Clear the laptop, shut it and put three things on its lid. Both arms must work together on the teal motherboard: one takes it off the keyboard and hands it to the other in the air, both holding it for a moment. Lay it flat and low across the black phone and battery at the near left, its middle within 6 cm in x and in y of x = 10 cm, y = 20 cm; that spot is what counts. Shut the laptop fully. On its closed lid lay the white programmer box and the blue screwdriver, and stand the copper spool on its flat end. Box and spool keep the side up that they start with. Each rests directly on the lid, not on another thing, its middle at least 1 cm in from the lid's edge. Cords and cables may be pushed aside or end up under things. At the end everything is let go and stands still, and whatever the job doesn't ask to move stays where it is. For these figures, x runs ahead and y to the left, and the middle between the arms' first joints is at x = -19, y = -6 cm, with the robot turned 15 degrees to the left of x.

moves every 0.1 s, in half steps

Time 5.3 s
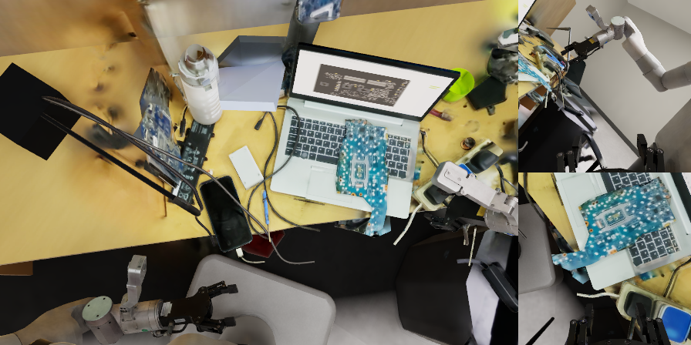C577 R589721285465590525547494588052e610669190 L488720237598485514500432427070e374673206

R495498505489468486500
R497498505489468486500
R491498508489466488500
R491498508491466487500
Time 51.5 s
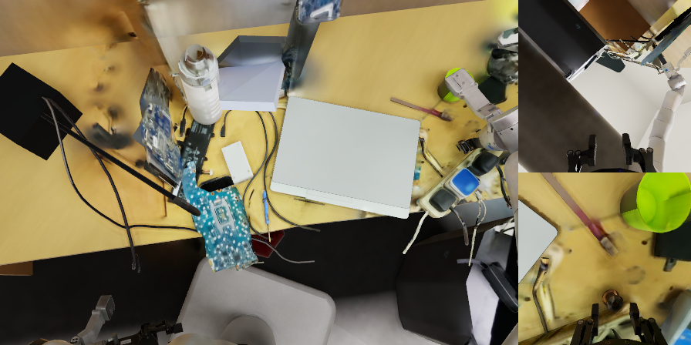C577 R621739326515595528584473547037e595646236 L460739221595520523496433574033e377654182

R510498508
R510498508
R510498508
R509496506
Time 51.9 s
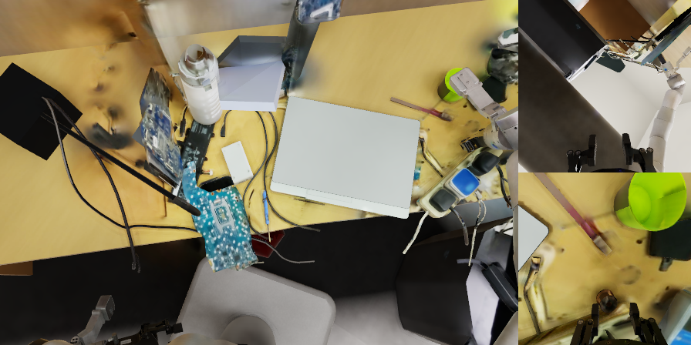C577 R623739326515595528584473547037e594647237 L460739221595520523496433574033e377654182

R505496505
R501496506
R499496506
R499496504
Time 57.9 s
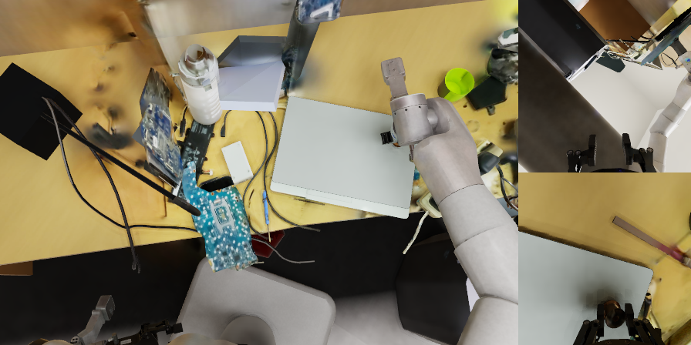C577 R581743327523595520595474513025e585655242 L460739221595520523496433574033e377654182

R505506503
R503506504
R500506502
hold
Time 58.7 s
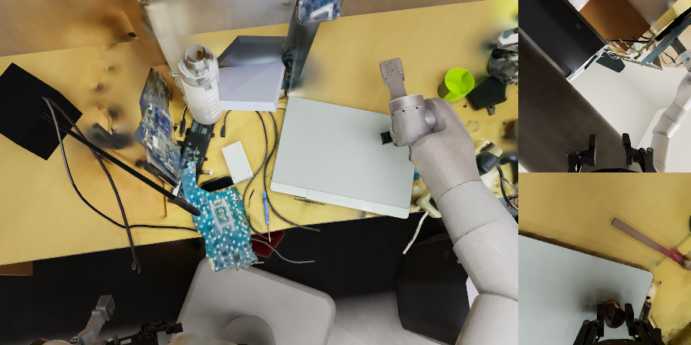C577 R582744328524595521595473514025e583653244 L460739221595520523496433574033e377654182

hold
hold
R500500498500502500514
R500500500500502500514
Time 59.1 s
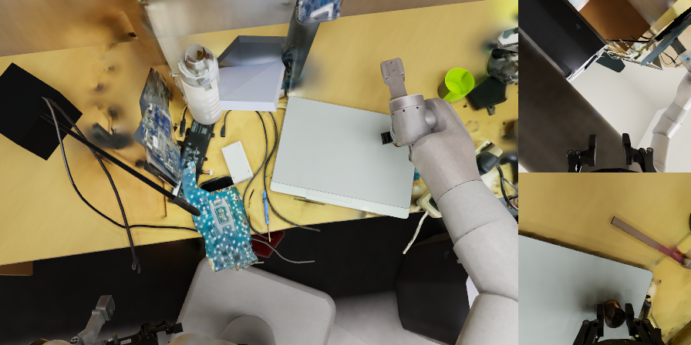C577 R582744328524595520595473513030e583653244 L460739221595520523496433574033e377654182

R498500500500500500511
hold
hold
hold
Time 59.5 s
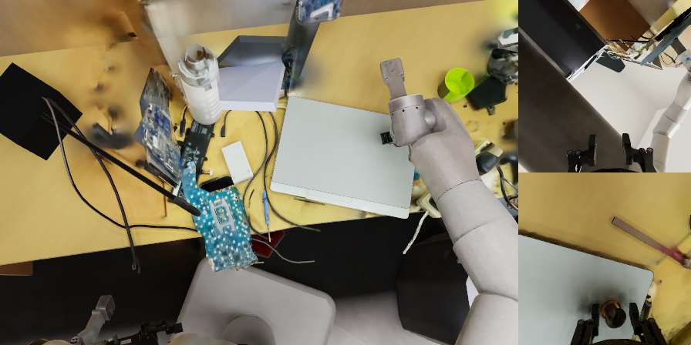C577 R582744328525595520595473513037e584652244 L460739221595520523496433574033e377654182

hold
R500476500
R500452500
R479450488507500505489
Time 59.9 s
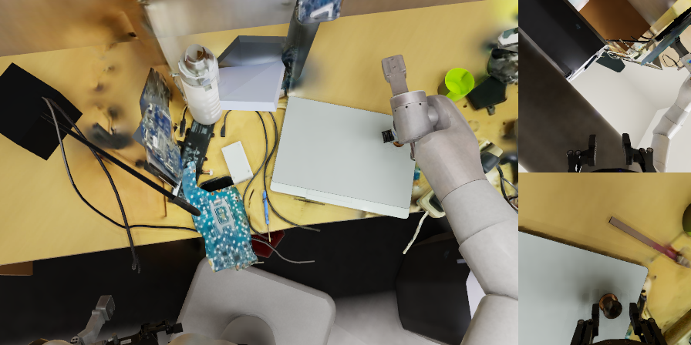C577 R581739327524595521595473513035e586650243 L460739221595520523496433574033e377654182

R456464472512500510489
R452480467510498510492e545476470
R452492465510498510500e537478472
R452494463512498510500
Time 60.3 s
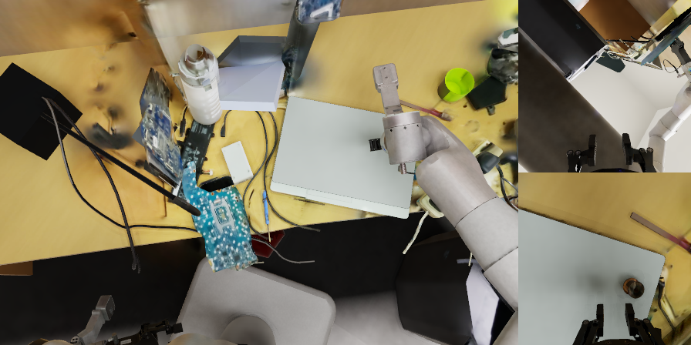C577 R570735321517594529597479511026e594647237 L460739221595520523496433574033e377654182

R442500457513498512500
R461504469508500509500
R459506468506500509500
R450504465510500510500
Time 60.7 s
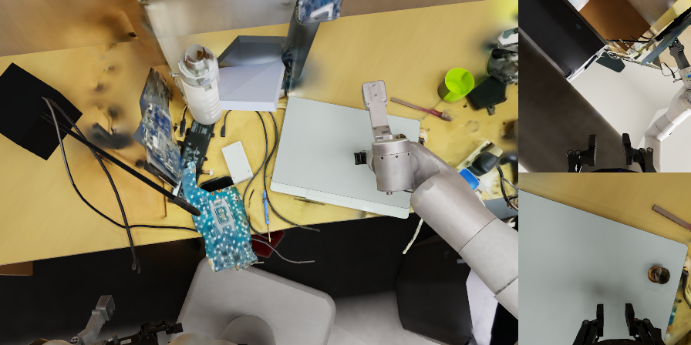C577 R561735315511592537598485509026e599649231 L460739221595520523496433574033e377654182

R438506455511498514500
R459504468508498509500
R459504470508500509500
R449502468512500510500
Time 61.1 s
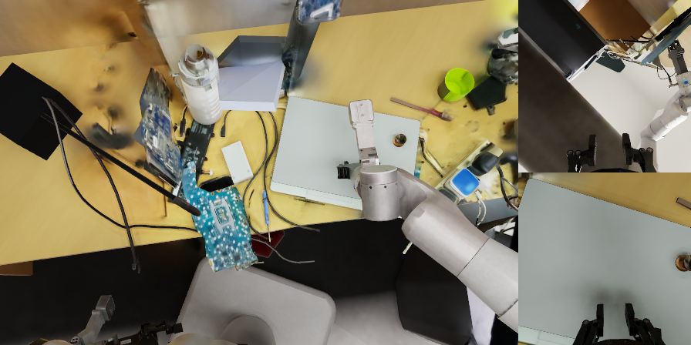C577 R551735309504590544599491509026e602652227 L460739221595520523496433574033e377654182

R436506458513498512500e511538471
R457506468506498509500e506532478
R454510466504500509500
R445506470508502509500
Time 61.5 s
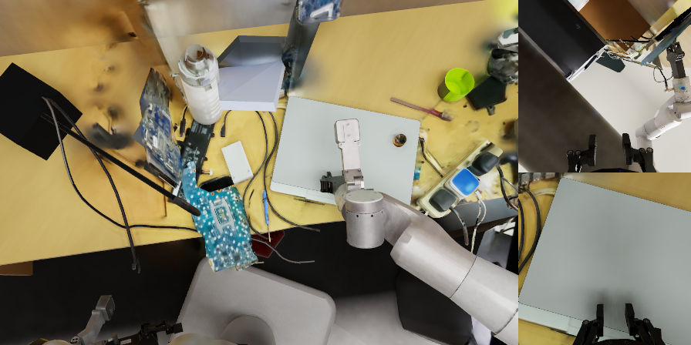C577 R541736303499587550600497508026e603657224 L460739221595520523496433574033e377654182

R429510463508498511500
R450508473506498507500
R452510475
R440510477
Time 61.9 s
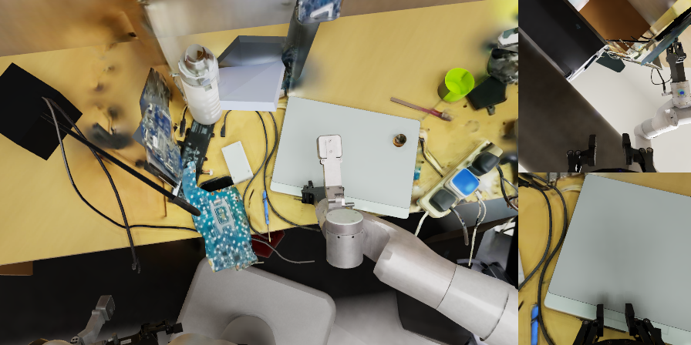C577 R530737298496584553600500508026e600661225 L460739221595520523496433574033e377654182

R423512471
R445508479
R445508481
R443510483
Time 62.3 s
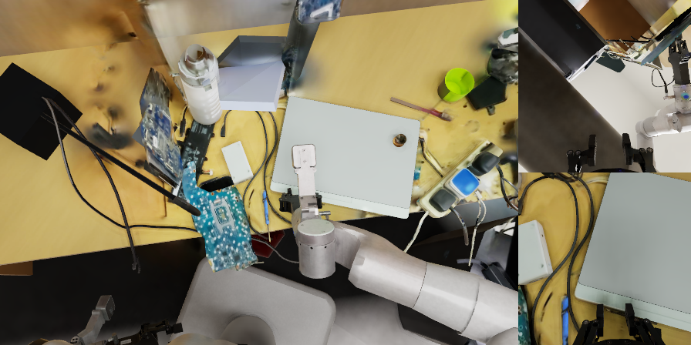C577 R519738294496585553600500508026e594666230 L460739221595520523496433574033e377654182

R439512482
R453508487
R468506492
R474506493
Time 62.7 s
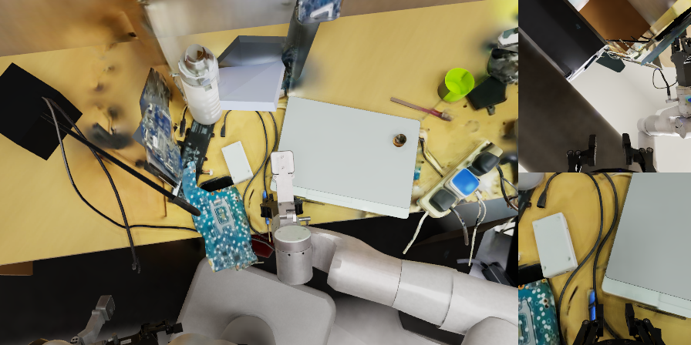C577 R510740292495585553600500509026e588669233 L460739221595520523496433574033e377654182

R478506494e482488522
R478504494e484482524
R486498501
R488500500
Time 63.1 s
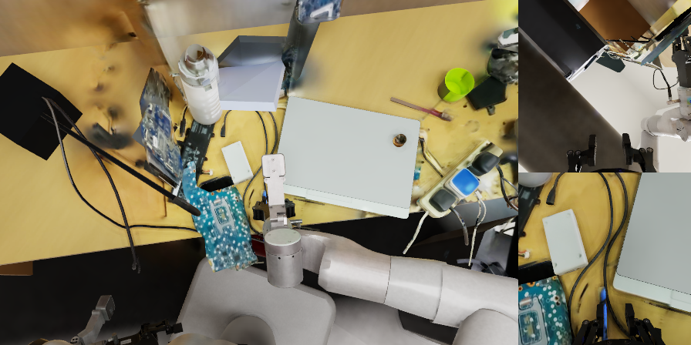C577 R506740290495585553600500509026e585667237 L460739221595520523496433574033e377654182

R489504498
R489504496e488482519
R489504496e488476521
R491498504
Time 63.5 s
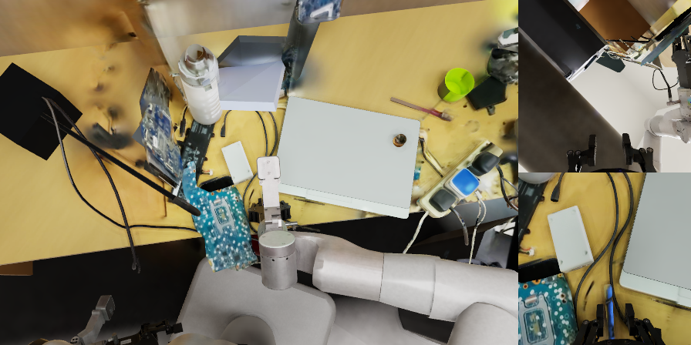C577 R504741290495585553600501509026e583665239 L460739221595520523496433574033e377654182

R495498503
hold
hold
hold
R500516498
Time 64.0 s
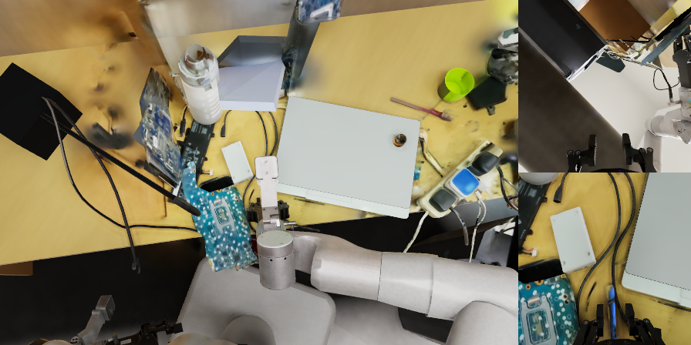C577 R504741290495585553600500509026e582665240 L460739221595520523496433574033e377654182

R497532496
R496538493
R499534494e491500506
R500524498e492492510
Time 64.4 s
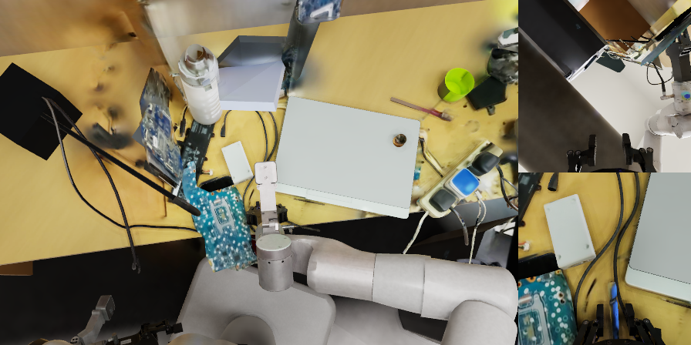C577 R503747289495585553600501509026e581667240 L460739221595520523496433574033e377654182

R500514502
R500510502500500500489
R502510500500500500489
R500508498498498500478
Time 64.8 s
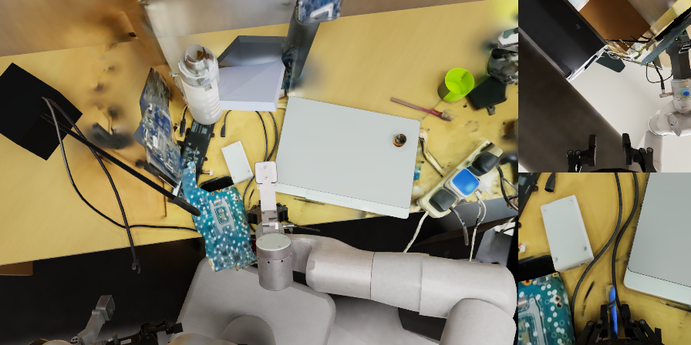C577 R504748290496584554600500508013e580666241 L460739221595520523496433574033e377654182

R497508495498498500483e497492507
R497506495498498500492e497492507
R499506494498498500492
R499506494498500500492
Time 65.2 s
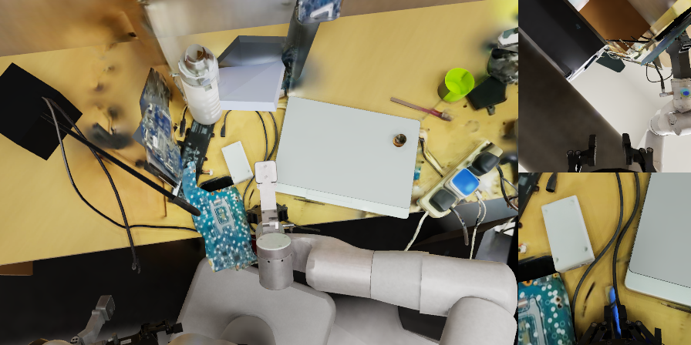C577 R503748290495584554600500509009e580665241 L460739221595520523496433574033e377654182

R499494494
R499482494
R500462498
R501444504
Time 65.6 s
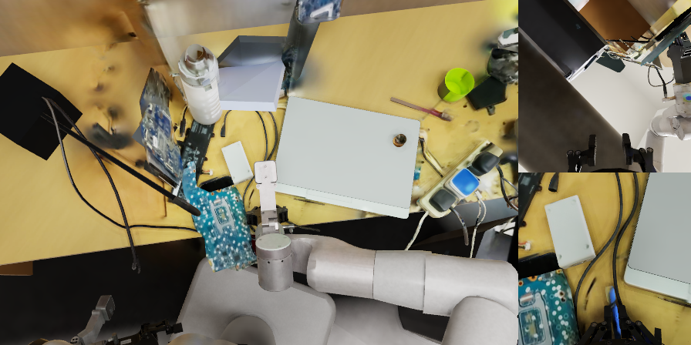C577 R503744288495585552600500509009e581663242 L460739221595520523496433574033e377654182

R499462506e504468511
R499484506e500478508
R501494504
R498496502
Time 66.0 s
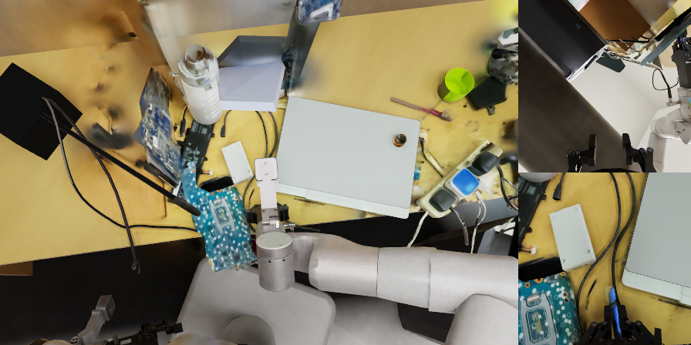C577 R503741289495585553600500509009e582659242 L460739221595520523496433574033e377654182

R498496502
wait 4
R520498490
R545498479
R567500476
R573498477
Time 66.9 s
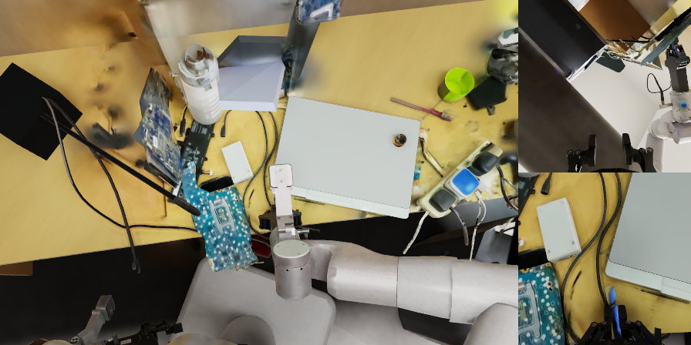C577 R512740285494585553600501509009e589657238 L460739221595520523496433574033e377654182

R573498479e556468464
R571500490500490498492e557458460
R572498504500480498492
R570498514500474498492
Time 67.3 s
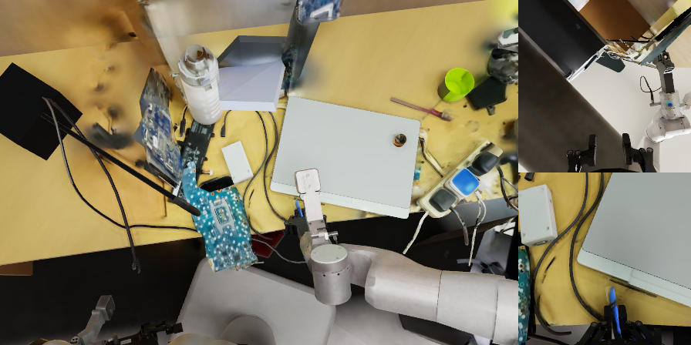C577 R523740283488585551598502521009e600649230 L460739221595520523496433574033e377654182

R561498520502470498492
R561498528502468498492
R560500533499468496492
R561500537501470496492e522476469
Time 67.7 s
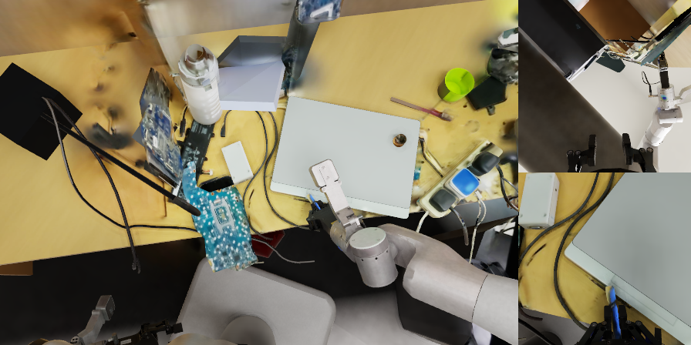C577 R532740288475585547589501546009e606641223 L460739221595520523496433574033e377654182

R557500537502468498492e517482474
R558502535500470498492
R561500537502470498492
R559500537502468498492
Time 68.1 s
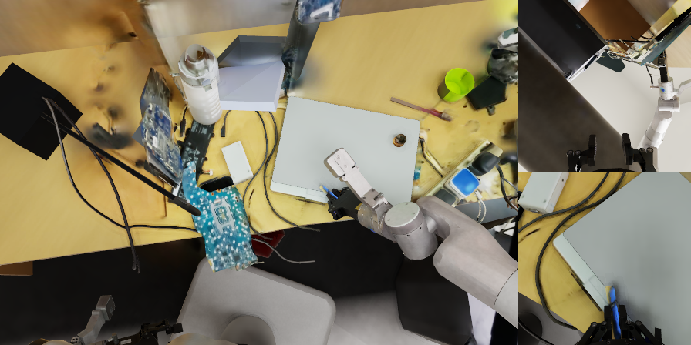C577 R541740294463584539574501567009e608638221 L460739221595520523496433574033e377654182

R557502537502468498492
R555502538502468498492
R554502536499466496492
R554502536501466496492e486510521
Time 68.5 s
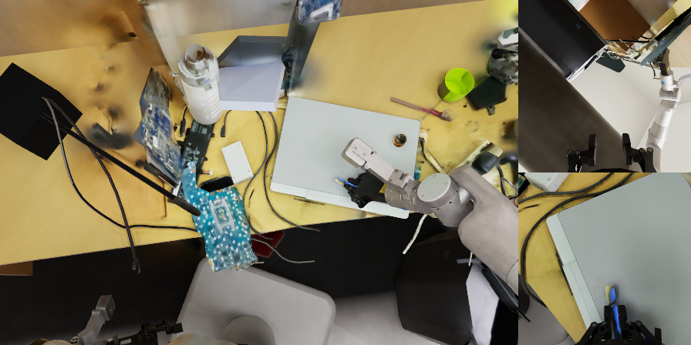C577 R551740300455585528554501584009e606636224 L460739221595520523496433574033e377654182

R551500539502468498492e484520524
R548504535500468500492
R546506534500470498492
R531506522500482498492
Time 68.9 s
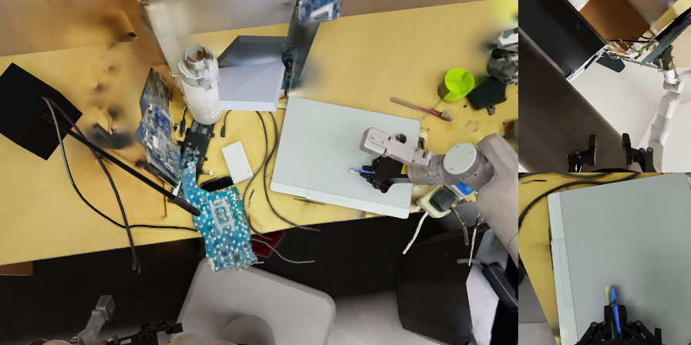C577 R559739307450585518533500594009e601639230 L460739221595520523496433574033e377654182

R526510515500484498492
R523514514500482498492
R524514516500484498492
R514510507500492498492
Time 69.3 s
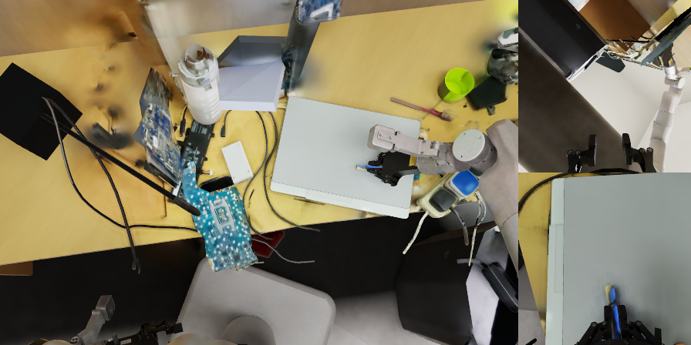C577 R563741309448585512522500598009e597642235 L460739221595520523496433574033e377654182

R509514502
R504516499
R504518499
R504516499
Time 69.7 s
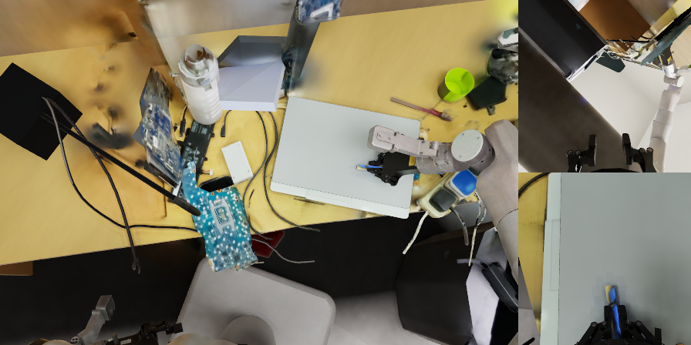C577 R563743310448585512522500598009e596644235 L460739221595520523496433574033e377654182

R504516499
R504516499e498520498
R504514499e498518498
R502508500
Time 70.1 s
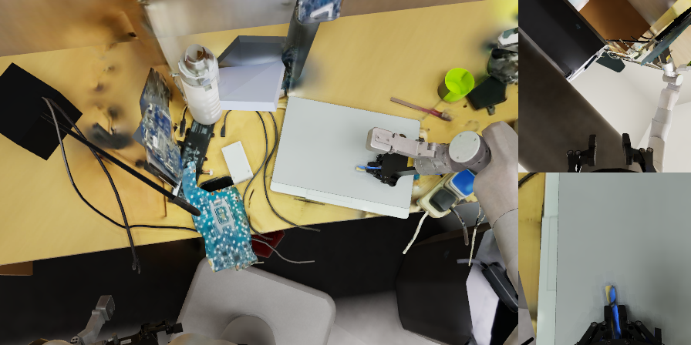C577 R564745310449585512522500598009e596646235 L460739221595520523496433574033e377654182

R504504499
hold
hold
R502502500500500500518
R502502500500500500518
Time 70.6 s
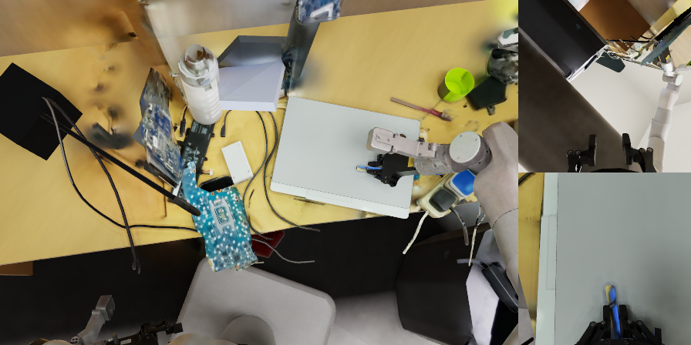C577 R564745310449585512522500598011e596647235 L460739221595520523496433574033e377654182

R502502500500500500514
hold
hold
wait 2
R500478500
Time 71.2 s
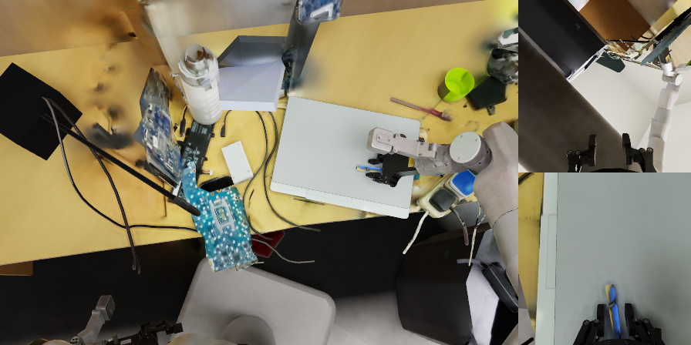C577 R564745310449585511522500598025e596646235 L460739221595520523496433574033e377654182

R500456500
R484450501502510502540
R465456501505522505540
R446474495506528507528
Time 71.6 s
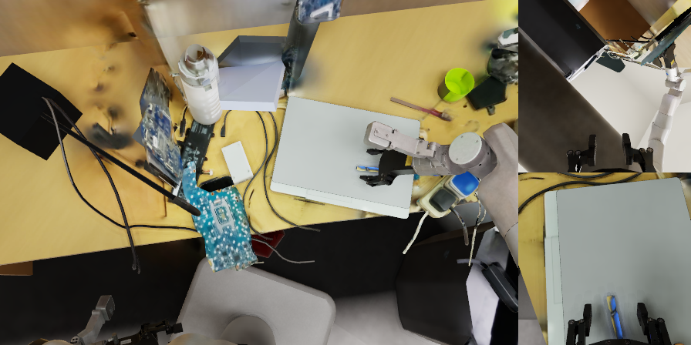C577 R560738310449584517530499596056e600641232 L460739221595520523496433574033e377654182

R440488494506532507510
R434496489504532507500
R434496489504534507500e522522467
R433498489504534507500e518532470
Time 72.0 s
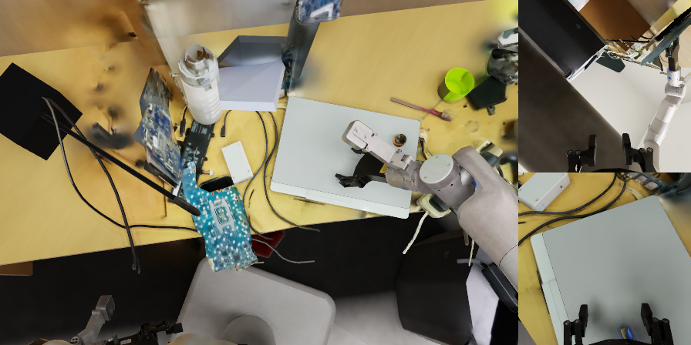C577 R547736310453581536556496583065e605642225 L460739221595520523496433574033e377654182

R432500485504532509500
R431504483504532509500
R432504485504534509500
R429504484504532507500
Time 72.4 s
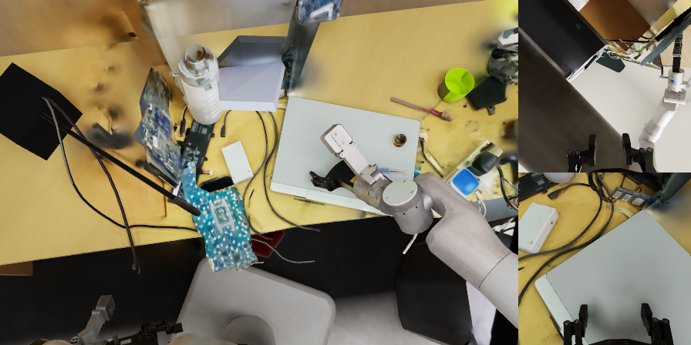C577 R535736310460576551576496565065e606649223 L460739221595520523496433574033e377654182

R427504484502530508500
R426504486502530510500
R427504490504532507500e471566510
R425504491504532507500e460572514
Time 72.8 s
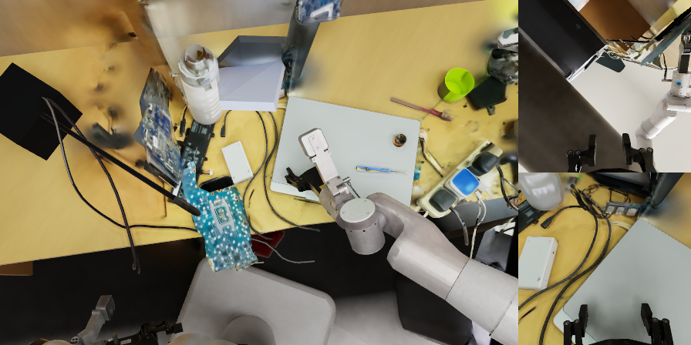C577 R523736310472572563590497544065e601659225 L460739221595520523496433574033e377654182

R420508488502530510500
R417508494502516508500
R412508499
R420506508
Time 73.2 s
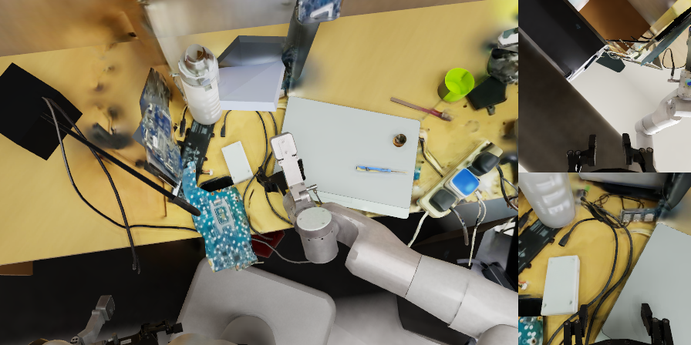C577 R507737310476571567594500534065e591669230 L460739221595520523496433574033e377654182

R425504513
R433504514e447530521
R445504511e454528515
R456506507
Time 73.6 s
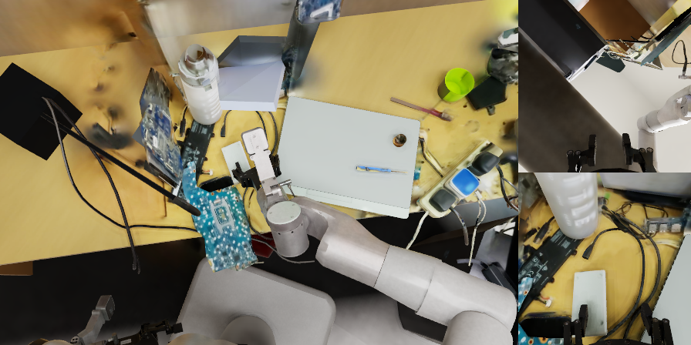C577 R496738312476570567594500534065e582673235 L460739221595520523496433574033e377654182

R471504506
R476504505
R480504504
R482502504
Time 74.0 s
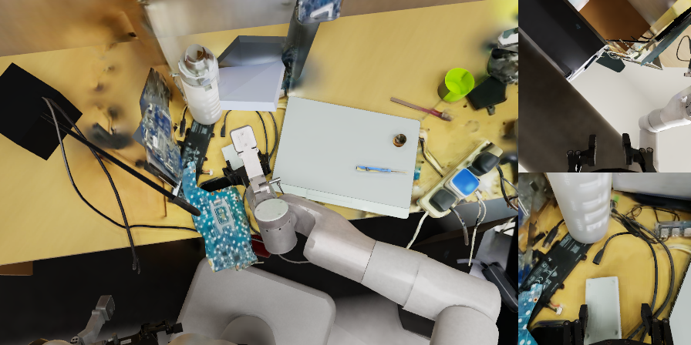C577 R490739314475570567594501534065e577675237 L460739221595520523496433574033e377654182

R486502503
R488502502
R488502502
R488502502
